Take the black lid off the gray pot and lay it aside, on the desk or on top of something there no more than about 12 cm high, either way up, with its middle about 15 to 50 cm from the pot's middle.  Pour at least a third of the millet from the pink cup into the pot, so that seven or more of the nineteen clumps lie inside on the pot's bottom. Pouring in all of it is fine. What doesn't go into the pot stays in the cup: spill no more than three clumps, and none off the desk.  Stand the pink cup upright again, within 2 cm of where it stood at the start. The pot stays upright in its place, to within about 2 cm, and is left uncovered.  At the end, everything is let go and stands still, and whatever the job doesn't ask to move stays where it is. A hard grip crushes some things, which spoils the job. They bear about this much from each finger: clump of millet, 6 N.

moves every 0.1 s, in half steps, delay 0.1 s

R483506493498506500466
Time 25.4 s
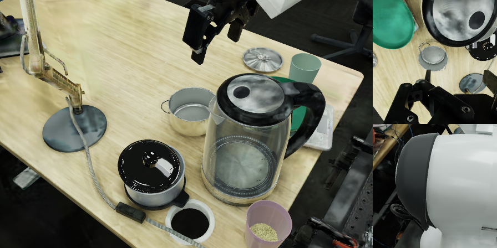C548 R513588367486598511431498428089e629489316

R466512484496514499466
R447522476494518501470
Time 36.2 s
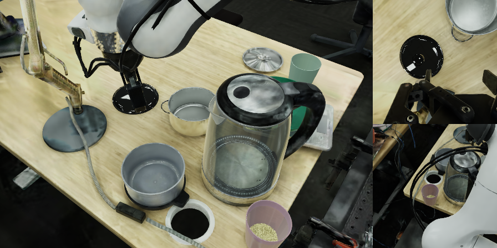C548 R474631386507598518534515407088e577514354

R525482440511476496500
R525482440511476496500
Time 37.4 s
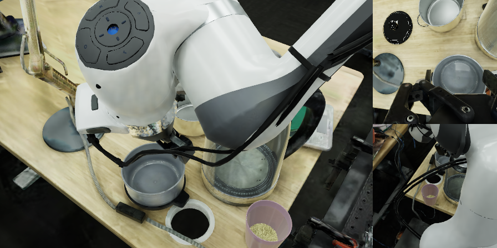C548 R490622347502590544580525445088e589499332

R538494446515472495500
R540496448515472495500
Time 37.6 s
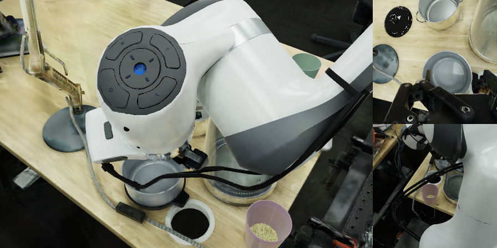C548 R494621340499587549586526455088e592497329

R542500449515472495500
R546502449517470495500
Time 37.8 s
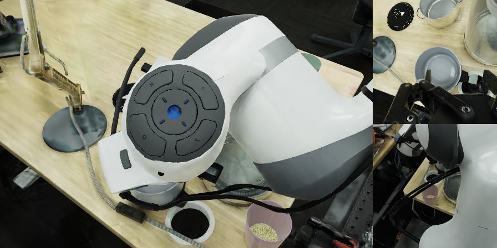C548 R498621335496584553590526466088e595496325

R547502454517468497500
R551502456519470497500
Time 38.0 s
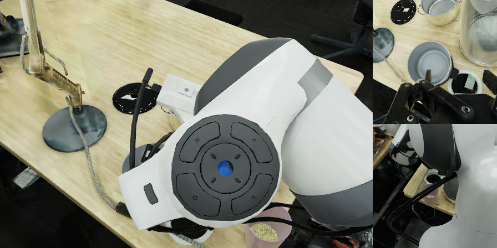C548 R503621329491581558594525478088e598494322

R552504459519470497500
R552506459521470498500
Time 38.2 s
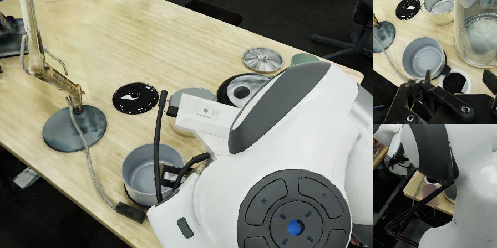C548 R508621325486577562596525491088e602493319

R553508463523472498500
R555508465523474496500
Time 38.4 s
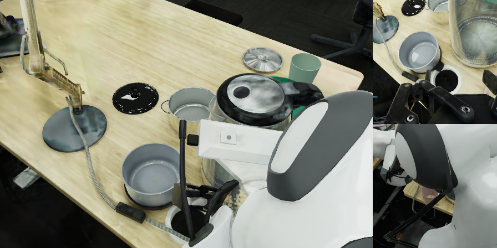C548 R514622320480573566597523504088e605492316

R555508463523476494500
R557506466523480494500
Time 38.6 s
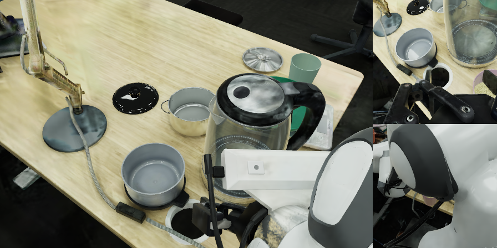C548 R520623316475567569597520515088e607492314

R554508469523482494500
R534506480513488496500
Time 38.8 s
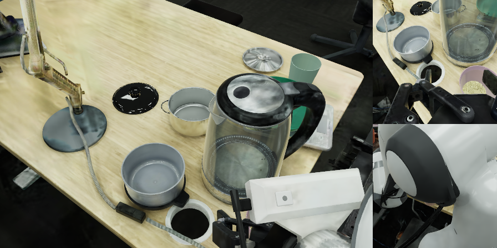C548 R526624313472562573596516524088e608492312

R525508484511492496500
R525506486513492494500
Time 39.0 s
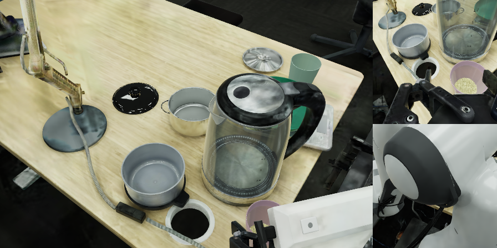C548 R529624311470559575595513528088e607492311

R532508479513492494500
R524504482509494496500
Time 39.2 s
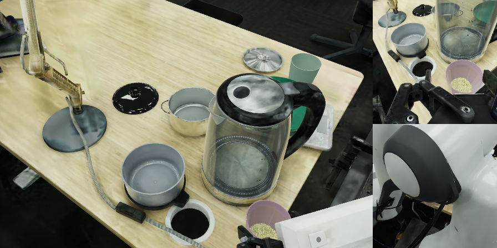C548 R532625309469556577594509532088e606493311

R516502491507496495500
R516506491507496495500
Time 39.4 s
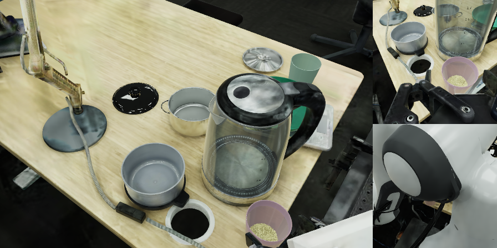C548 R534625308468554578594506534088e605493310

R516506489507498497500
R512504492507498497500
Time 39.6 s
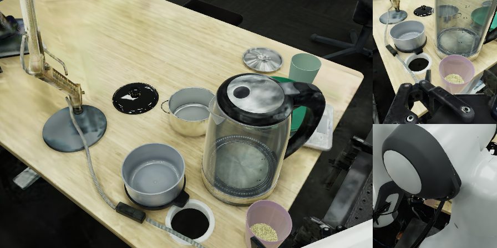C548 R536626307468552579593504536088e603494310

R512502492505498497500
R512502492505498497500
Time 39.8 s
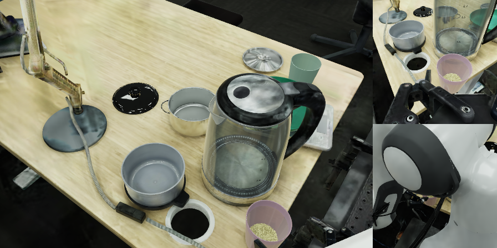C548 R537626306468551580593502536088e602494309

R512502492
R507504495
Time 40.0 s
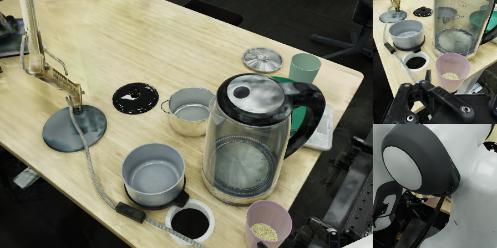C548 R538626306468550580593500537088e601495309

hold
hold
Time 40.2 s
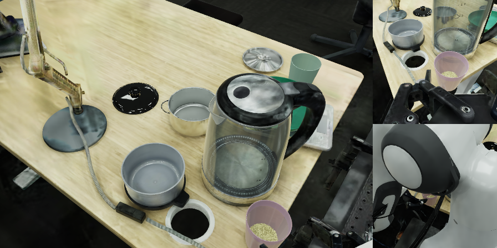C548 R539626305468550580593500537088e600495309

hold
R494520511
R488538522
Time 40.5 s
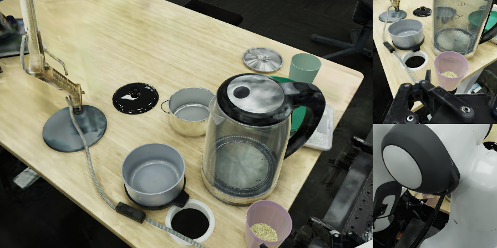C548 R539627305468550581593500537088e600495309

R484546532
R484536530
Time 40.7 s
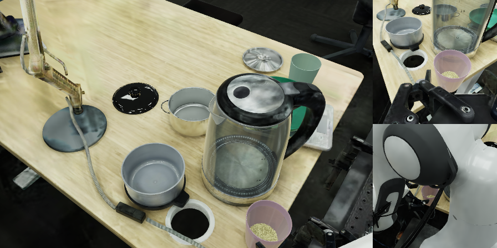C548 R538631308469550581593500536088e595497310

R486522520
R492514511
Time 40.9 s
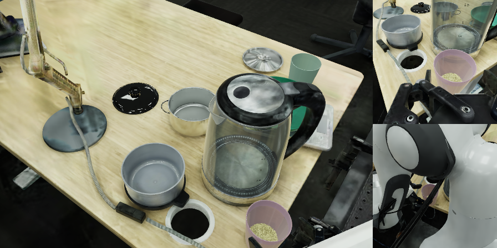C548 R536634311469550581593500536088e591498311

R494514511
R494512511
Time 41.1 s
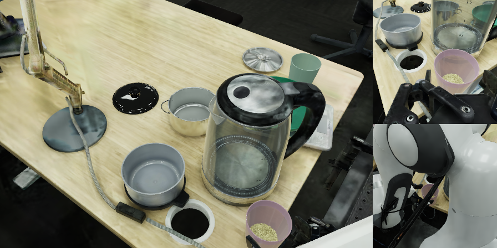C548 R536635312469550581593500536088e590499312

R494512513
R494512511
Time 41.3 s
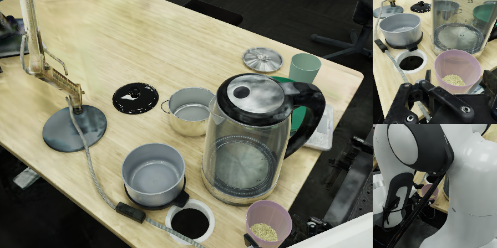C548 R535636314469550581593500536088e589499312

R494510511
R494510511
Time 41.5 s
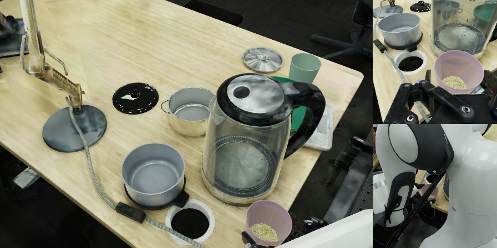C548 R535637315469550581593500536088e588500313

R496508509
R497506504500498500460
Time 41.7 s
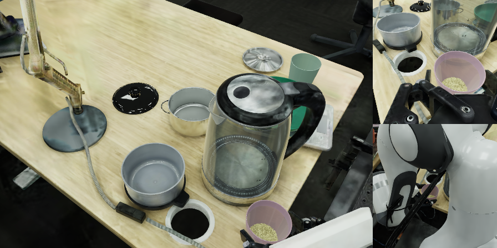C548 R534638316469550581593500536088e588500313

R500506502500498500460
R498504500500498500460
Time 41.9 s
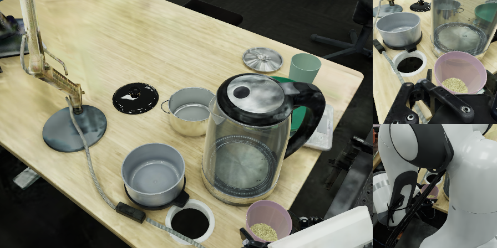C548 R534638316468550581593499537080e587500313

R498502502500500500460
R498502500500500500460
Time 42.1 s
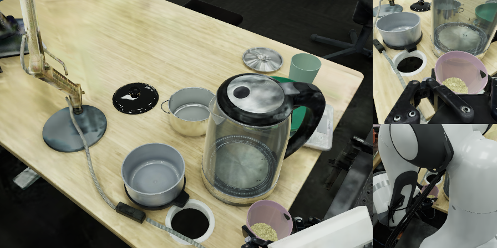C548 R534638317468550581593499537072e587500313

R500502500500500500460
R500502500500498500460
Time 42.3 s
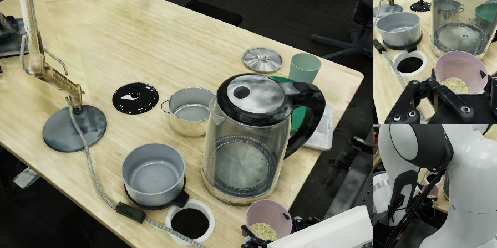C548 R534638317468550581593500537072e587500313

hold
R498488498496500499490
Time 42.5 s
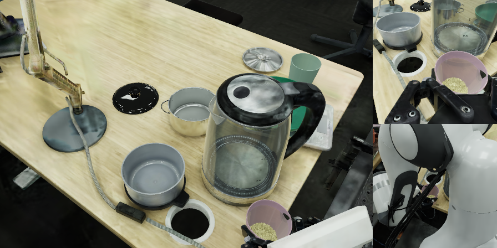C548 R534638317468550581593499537072e587500313

R496474497492500497490
R480466498481502491490
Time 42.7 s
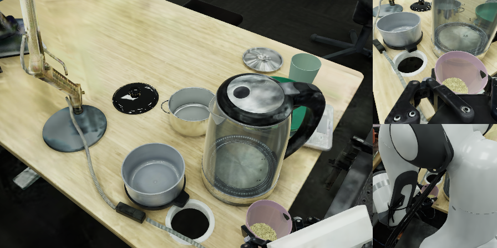C548 R534637316469551580593500537072e589499313

R467468500470502486490
R453476504464502483490
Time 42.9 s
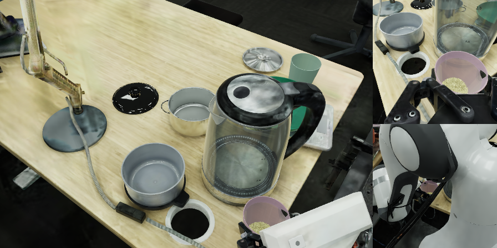C548 R531634316471558576593499536072e597495314

R452480506464502483490
R453486504466504484490
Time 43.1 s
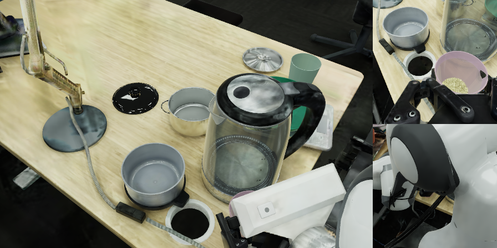C548 R526631316475569568594499535072e604493315

R446484505466504484490
R444482508467502482490
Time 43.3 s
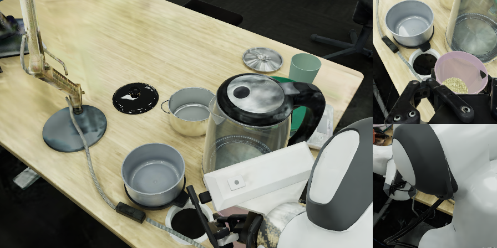C548 R521630317481578559594497534072e606492316

R446484508465502481490
R447486511464502483490
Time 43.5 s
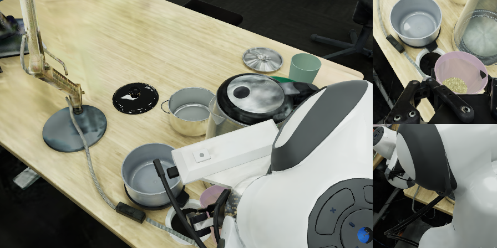C548 R515628318487586549594496533072e606492318

R445488510464502483490
R444490516465502481490
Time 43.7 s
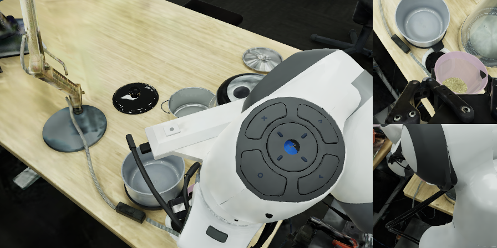C548 R509627319492592538594494533072e604492320

R444490518465502481490
R452492520466502484490
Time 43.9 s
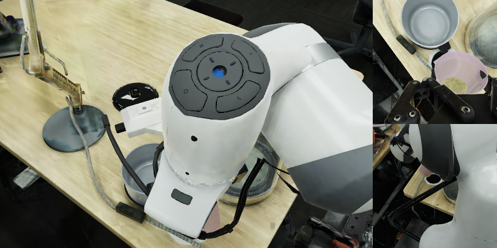C548 R503626321499597526594493533072e600494324

R462494520472502487490
R473494513479500490490
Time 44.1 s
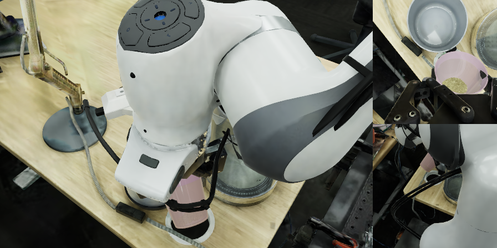C548 R499625324504599515594491533072e596495328

R478498510481500491490
R482498509481502492490
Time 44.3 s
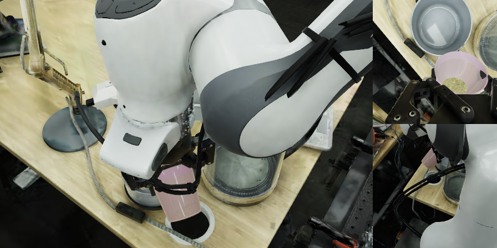C548 R496625325508599508594490533072e593497331

R485498514483502493490
R488498510487500494490
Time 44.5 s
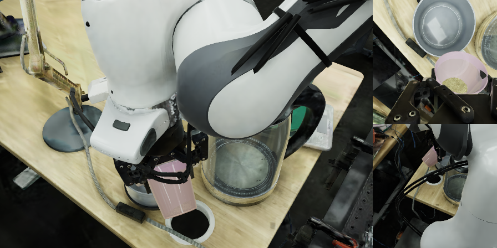C548 R494625327510599501594490533072e591498334

R491498503489500494490
R489500504487500496490
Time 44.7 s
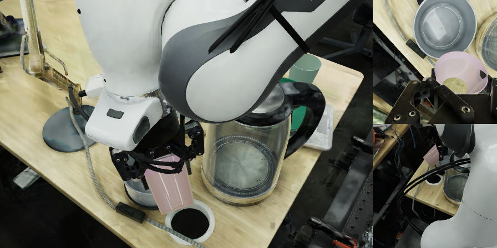C548 R494625328513599497594489533072e589499336

R490500510483500495490
R488500510479502492490
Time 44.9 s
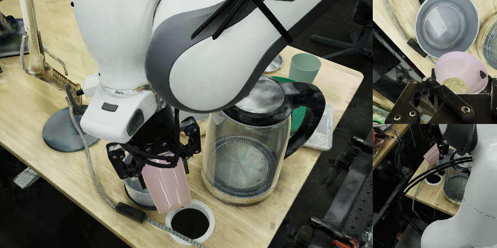C548 R493625328514599492594489533072e588501338

R491498503487500496490
R494498497
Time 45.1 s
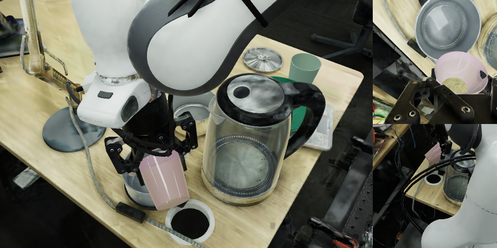C548 R492625330517597485594489533072e586502340

R503498494
hold
